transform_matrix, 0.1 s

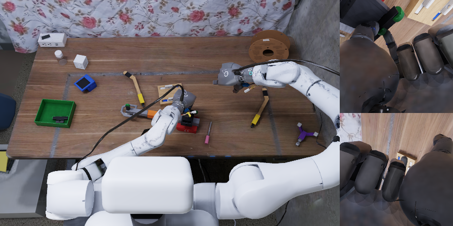R 539 -274 255, 43 -25 -87, -55 -84 -3, 58, tips -61 -129 237, -58 -198 237, -23 -145 131, -4 -146 130, 13 -153 123. L 508 -122 92, 9 -2 -100, 99 -9 9, 11, tips -54 162 214, -57 182 214, -29 158 121, -10 158 117, 5 162 110. Camera -166 -42 1252, 50 1 -87, 1 -100 0
right matrix: 0.720 -0.546 0.427 0.539 -0.485 -0.837 -0.253 -0.274 0.496 -0.025 -0.868 0.255; gripper: 0.058; thumb: -0.061 -0.129 0.237; index: -0.058 -0.198 0.237; middle: -0.023 -0.145 0.131; ring: -0.004 -0.146 0.130; little: 0.013 -0.153 0.123
left matrix: 0.094 0.992 0.087 0.508 0.996 -0.093 -0.016 -0.122 -0.008 0.088 -0.996 0.092; gripper: 0.011; thumb: -0.054 0.162 0.214; index: -0.057 0.182 0.214; middle: -0.029 0.158 0.121; ring: -0.010 0.158 0.117; little: 0.005 0.162 0.110

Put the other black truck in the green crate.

right matrix: 0.720 -0.546 0.428 0.539 -0.484 -0.838 -0.253 -0.274 0.497 -0.025 -0.868 0.255; gripper: 0.060; thumb: -0.060 -0.129 0.237
left matrix: 0.094 0.992 0.085 0.508 0.996 -0.093 -0.019 -0.122 -0.011 0.086 -0.996 0.092; gripper: 0.000
